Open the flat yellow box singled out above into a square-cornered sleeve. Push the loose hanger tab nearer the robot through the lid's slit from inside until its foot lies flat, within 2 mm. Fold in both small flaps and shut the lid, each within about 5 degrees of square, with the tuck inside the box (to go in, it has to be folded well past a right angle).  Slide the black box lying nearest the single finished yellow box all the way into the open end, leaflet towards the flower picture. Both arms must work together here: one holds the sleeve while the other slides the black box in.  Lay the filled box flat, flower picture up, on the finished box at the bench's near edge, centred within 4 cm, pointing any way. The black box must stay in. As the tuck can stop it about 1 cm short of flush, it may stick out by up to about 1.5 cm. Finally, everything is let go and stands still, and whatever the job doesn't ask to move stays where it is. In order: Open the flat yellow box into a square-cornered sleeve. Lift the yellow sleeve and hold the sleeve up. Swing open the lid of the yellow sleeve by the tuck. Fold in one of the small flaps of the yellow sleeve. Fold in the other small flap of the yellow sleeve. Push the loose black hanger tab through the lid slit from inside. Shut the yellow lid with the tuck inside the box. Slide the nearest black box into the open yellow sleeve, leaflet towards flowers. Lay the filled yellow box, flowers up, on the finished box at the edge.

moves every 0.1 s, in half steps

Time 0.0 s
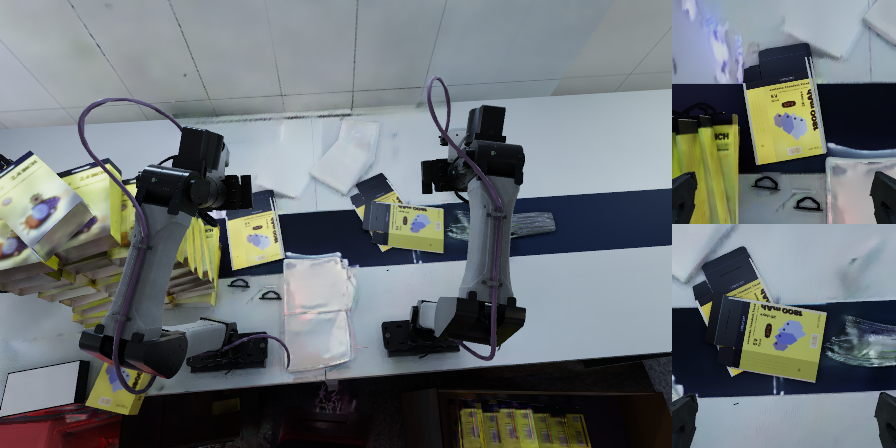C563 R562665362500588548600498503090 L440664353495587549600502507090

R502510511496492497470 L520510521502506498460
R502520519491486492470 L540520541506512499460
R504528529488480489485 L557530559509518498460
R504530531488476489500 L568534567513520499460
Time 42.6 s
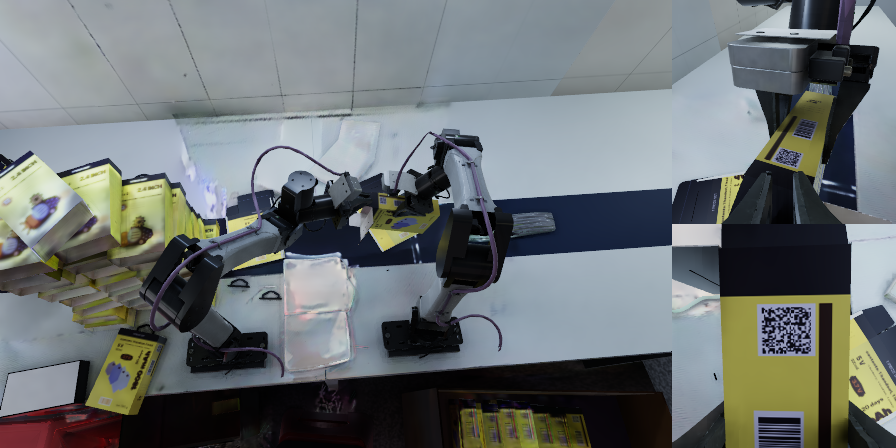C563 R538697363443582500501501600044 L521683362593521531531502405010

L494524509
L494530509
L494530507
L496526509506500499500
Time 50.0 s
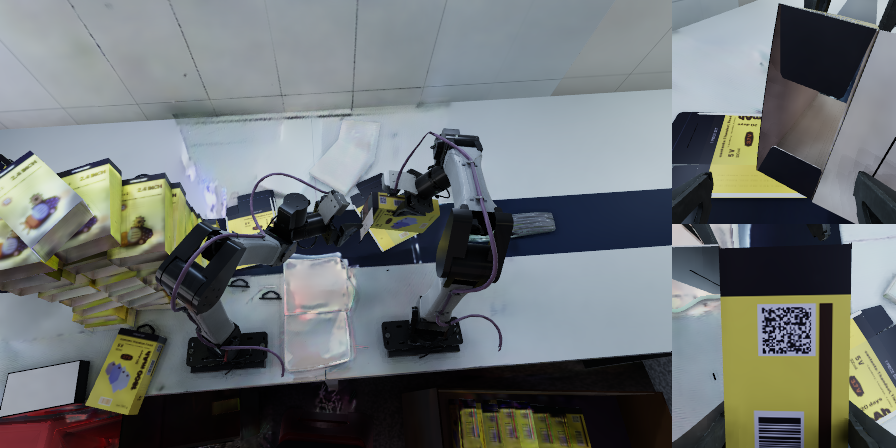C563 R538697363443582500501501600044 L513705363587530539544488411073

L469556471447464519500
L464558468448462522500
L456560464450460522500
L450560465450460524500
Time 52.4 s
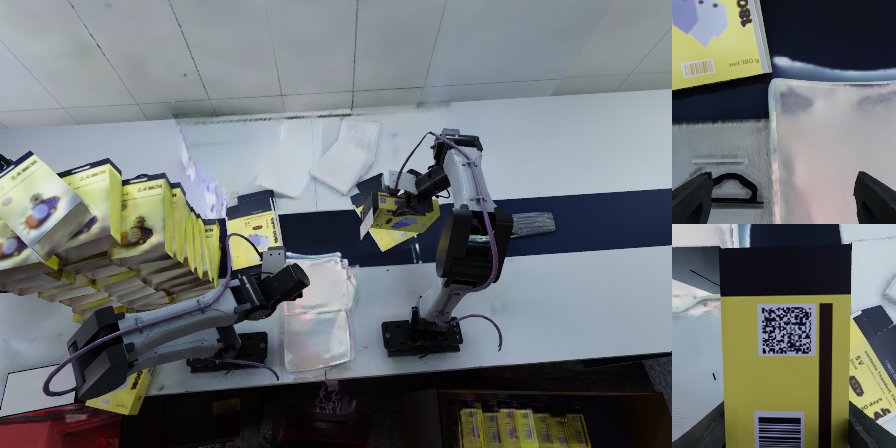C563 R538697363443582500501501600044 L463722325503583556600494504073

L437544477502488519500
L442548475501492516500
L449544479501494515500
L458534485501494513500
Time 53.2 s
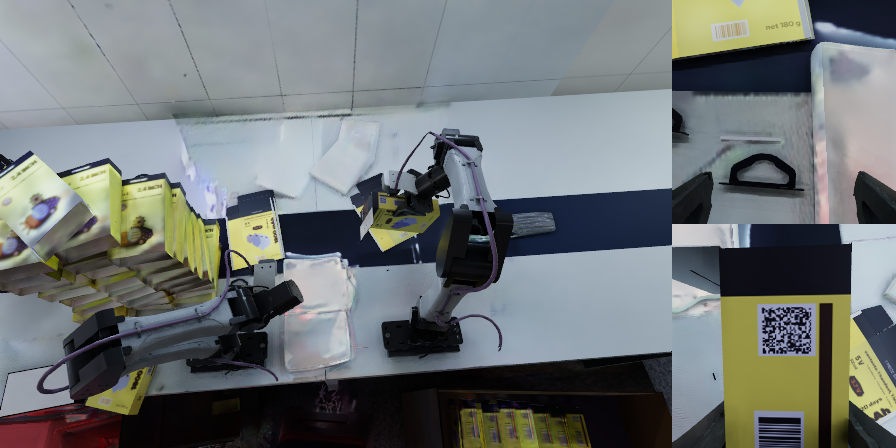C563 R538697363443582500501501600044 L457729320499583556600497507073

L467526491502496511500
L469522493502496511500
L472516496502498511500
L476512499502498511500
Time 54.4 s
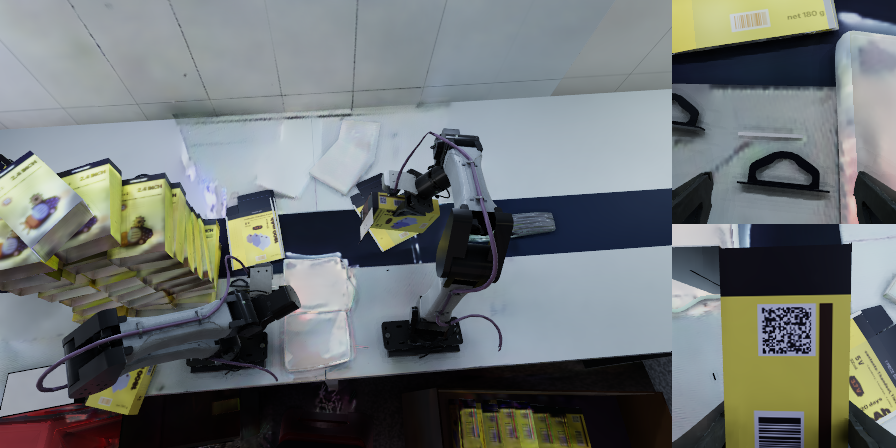C563 R538697363443582500501501600044 L453732319495582557600500509073

hold
hold
hold
L500506502494498499460
L500510502490496498460
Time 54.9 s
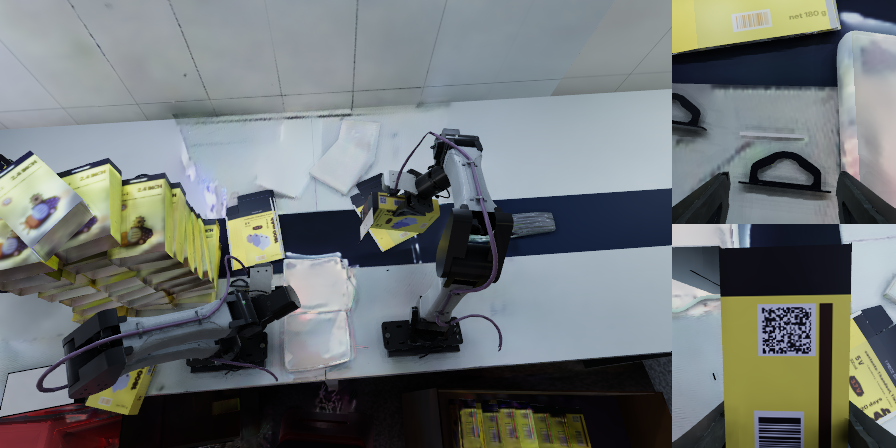C563 R538697363443582500501501600044 L452732319494582556600501510044

L502516502486496497460
L508520502482498496466
L514520503481500494475
L518518504479500492500
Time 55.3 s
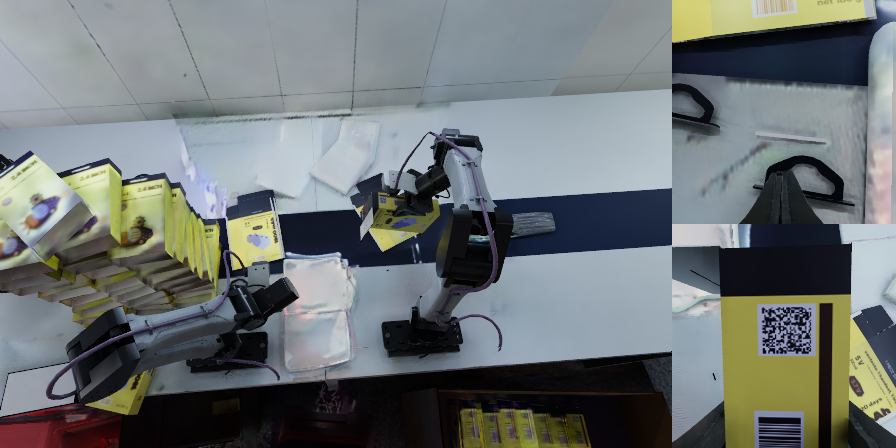C563 R538697363443582500501501600044 L450735320489586550599504515000

L522516505482500488500
L525514507482500486500
L529512508488504487500
L531510509492506488500
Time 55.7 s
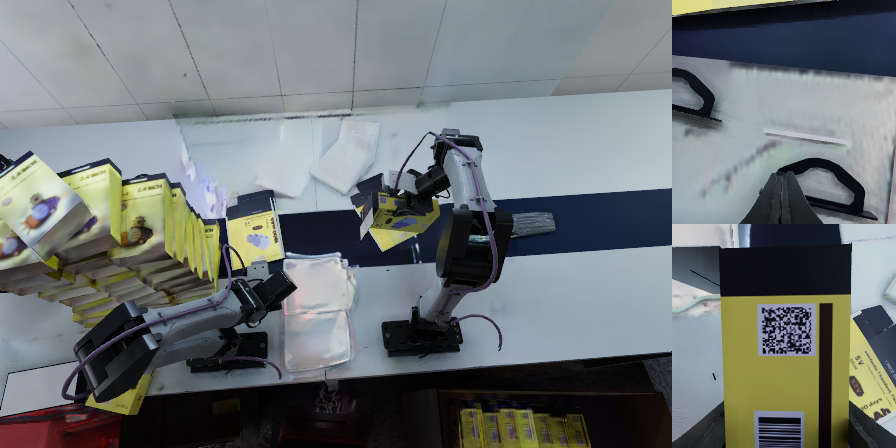C563 R538697363443582500501501600044 L449739319487590541598506517000

L533510509497506487500
L527512508499504487500
L523508507500504490500
L518506504500504492500
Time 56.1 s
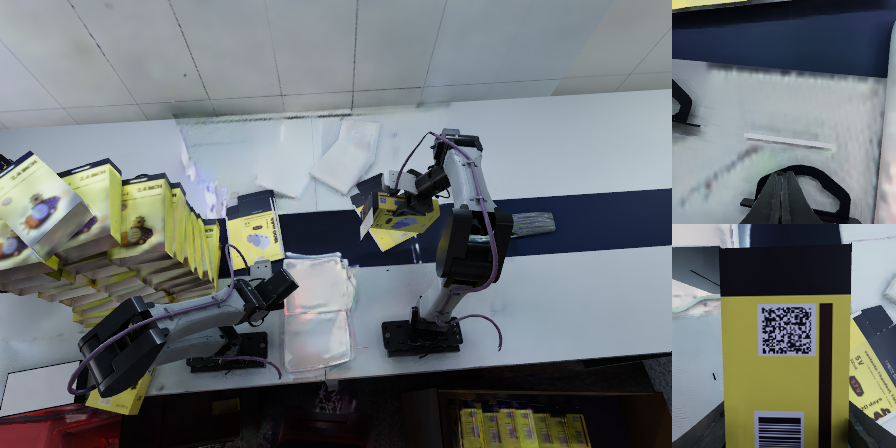C563 R538697363443582500501501600044 L450740320489590541599504516000

L507504504497504493500
L498504502497504493500
L489504502497504495500
L486504499497504495500
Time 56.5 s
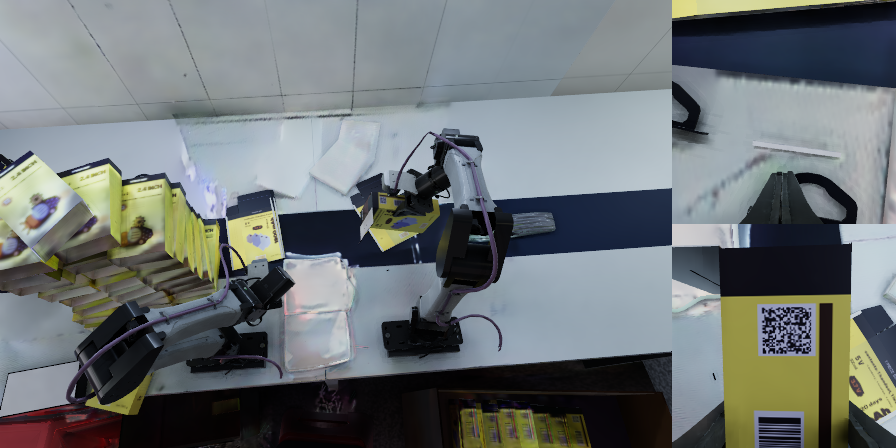C563 R538697363443582500501501600044 L449740321490590542598503518000

L486504497497506495500
L486504497495506497500
L493504496495508497500
L501504496495508497500
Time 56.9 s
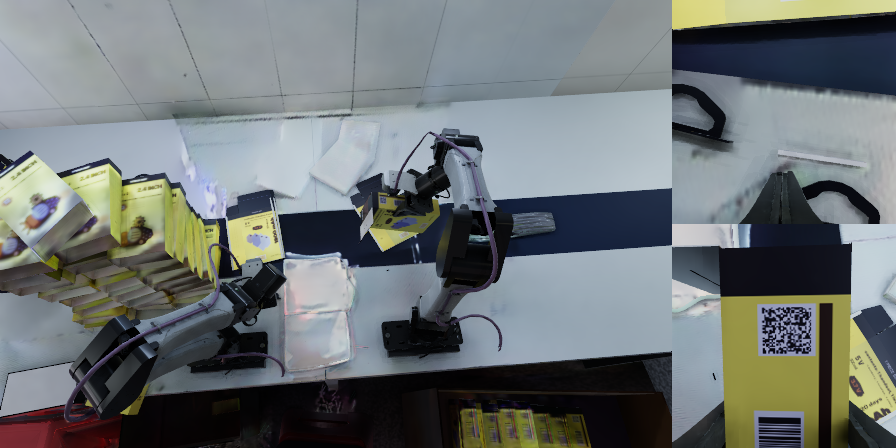C563 R538697363443582500501501600044 L445740321490590542598502518000

L508496493495508497500
L511484494496506497500
L513478495505500497500
L519474498513494499500
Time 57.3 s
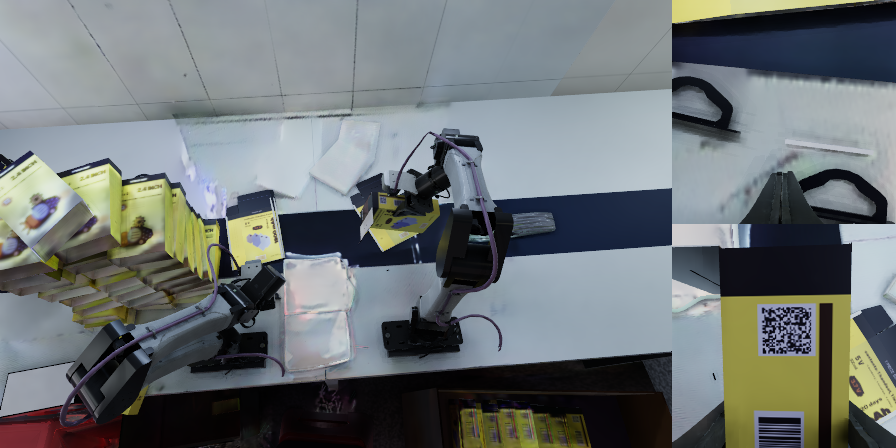C563 R538697363443582500501501600044 L445740320490590542599503516000

L520472500521488498500
L516472503527480499500
L509476508523480499500
L504480511515482497500
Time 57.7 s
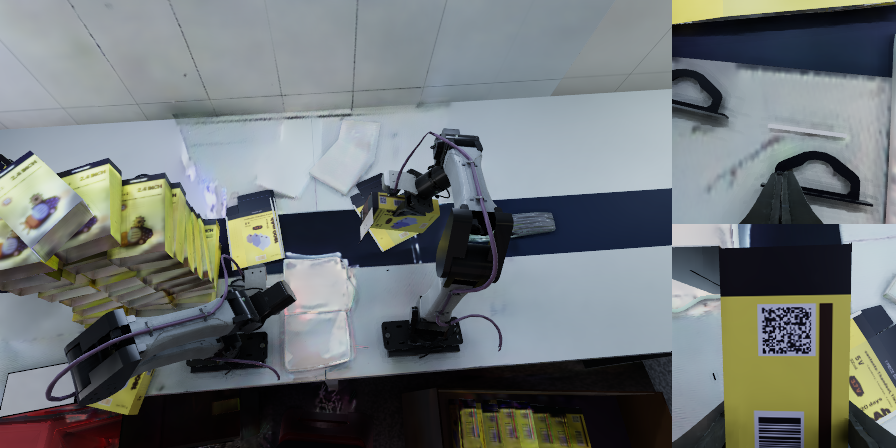C563 R538697363443582500501501600044 L448738318488586550598503518000

L503484513509486496500
L508484512507492495500
L510486510505496495500
L510488510503498496500
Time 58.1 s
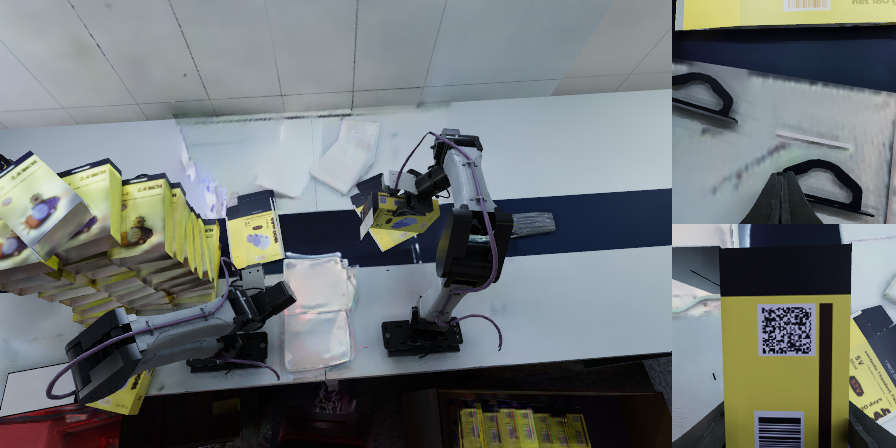C563 R538697363443582500501501600044 L447737319486584552597502523000

L509490508
L505494505
hold
hold
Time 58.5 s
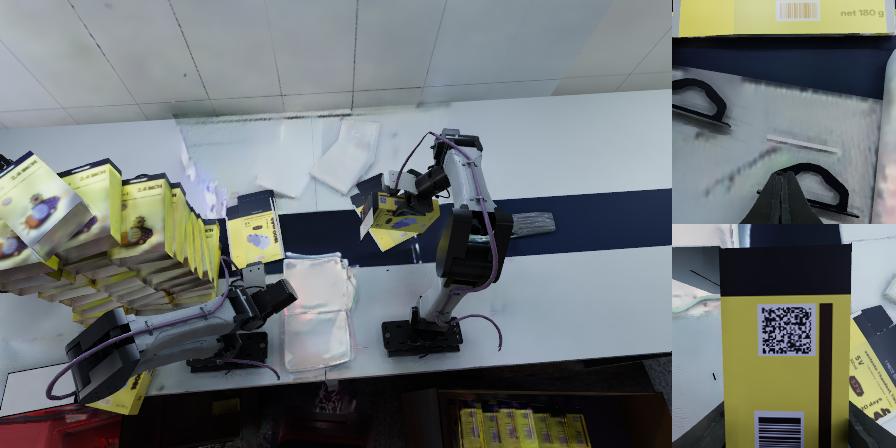C563 R538697363443582500501501600044 L448735320487584553597500524000

hold
hold
L505504495500506500540
L510506492500510500540
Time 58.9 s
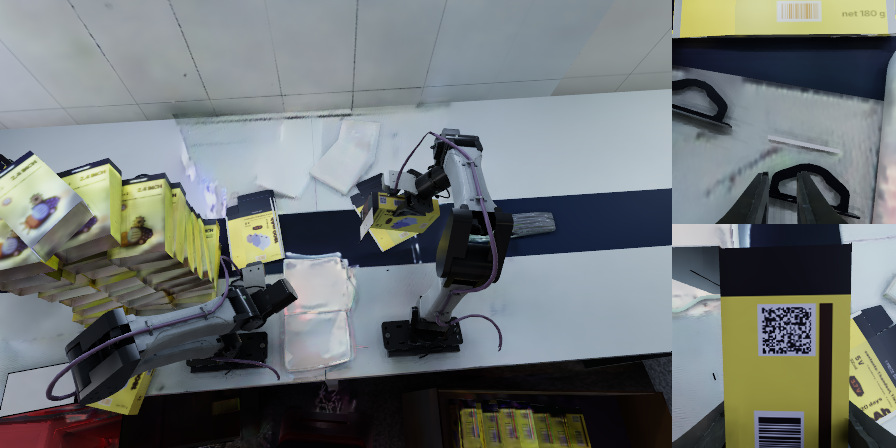C563 R538697363443582500501501600044 L448735320487584553597500523026

L512508490500514500540
L513510488500516500529
L511514488500516500522
L511516486500518500508
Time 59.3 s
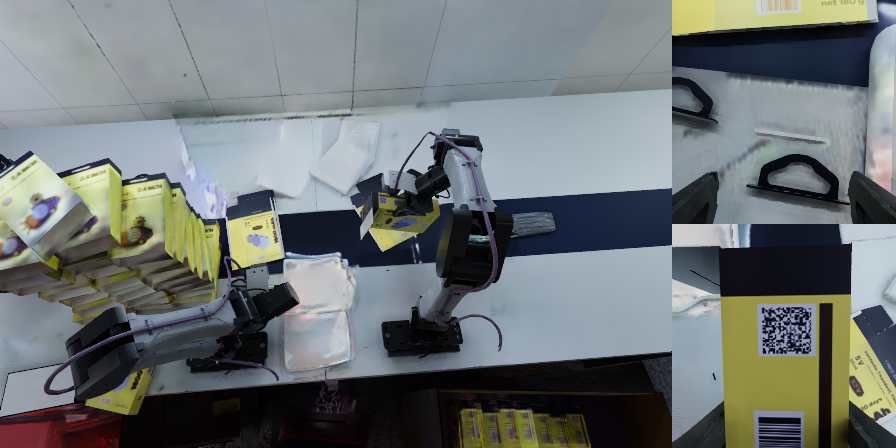C563 R538697363443582500501501600044 L450736319490584553599501517067

L509518486498518502500
L509518486498518500500
L506516489498514500500
L504514489498510500500
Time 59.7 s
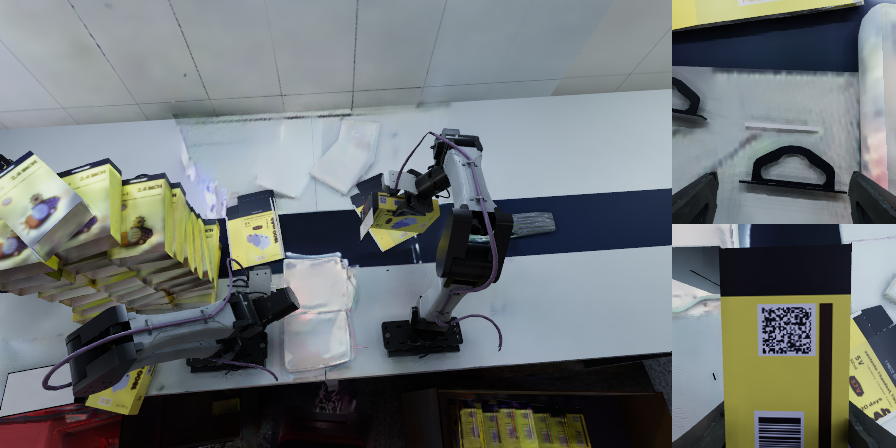C563 R538697363443582500501501600044 L451737318493584554599502510067

L502512490498506500500
L502512492
L499512494
L499512494
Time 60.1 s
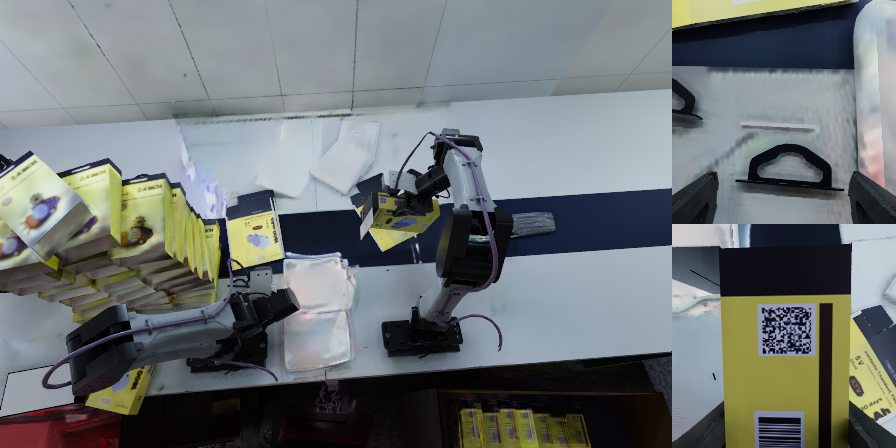C563 R538697363443582500501501600044 L452737318494584554600501509067

L499510494
L501506494
L503502496
L503502496
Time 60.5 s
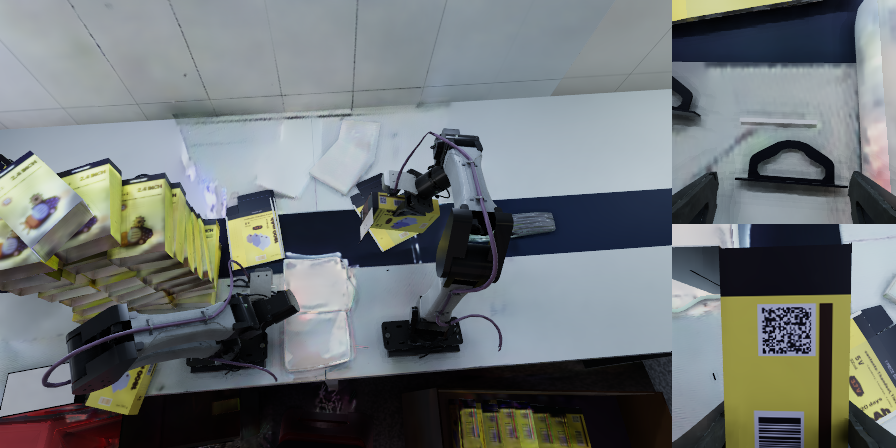C563 R538697363443582500501501600044 L452738317494584554600502508067

hold
hold
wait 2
L502502500
L504502501
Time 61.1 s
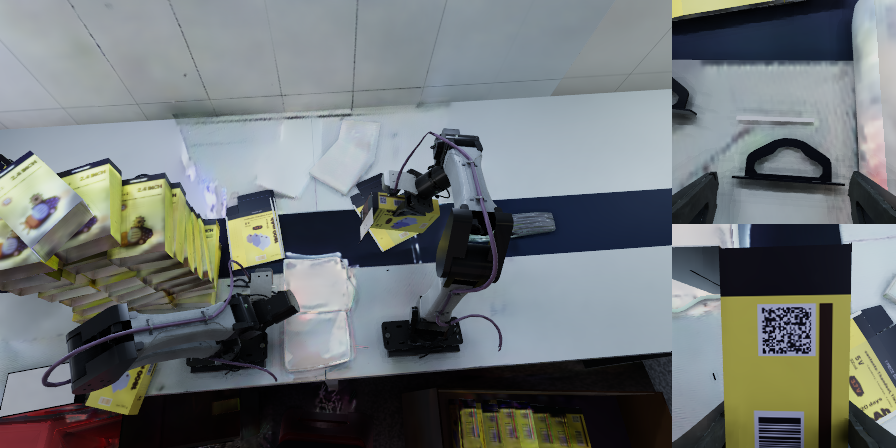C563 R538697363443582500501501600044 L452738317495584554600501507067

L504506501
L504510501
L502514500
L502514500
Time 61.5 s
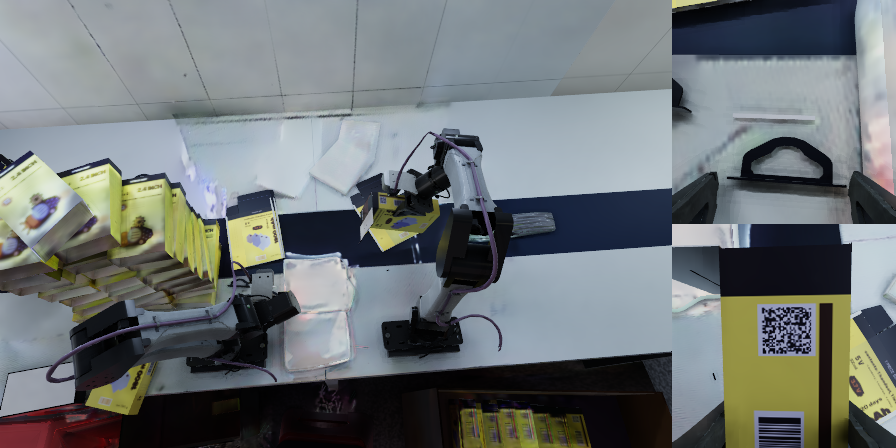C563 R538697363443582500501501600044 L452740317495584553600502507067

L504508503
L505504503
L507500504
L505498503
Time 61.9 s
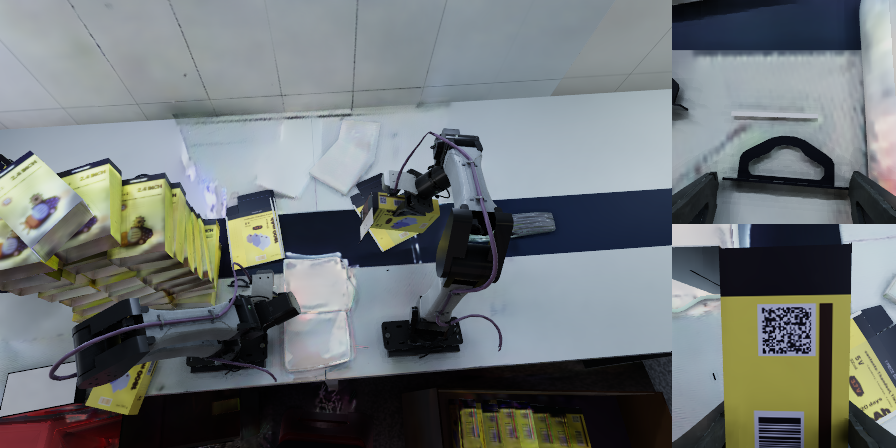C563 R538697363443582500501501600044 L452741317494584553600502508067

L505498503
L505498503
L504498503
L505498503
L504498503
L504498503
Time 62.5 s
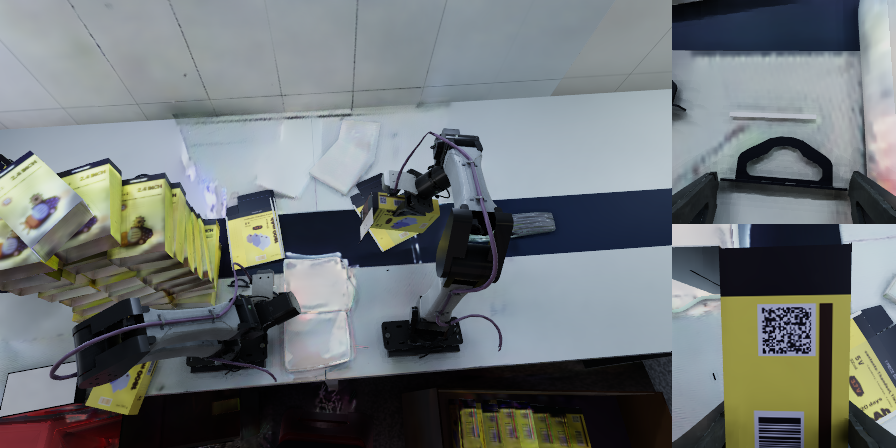C563 R538697363443582500501501600044 L452741317495584553600501508067

L504498503
hold
hold
hold
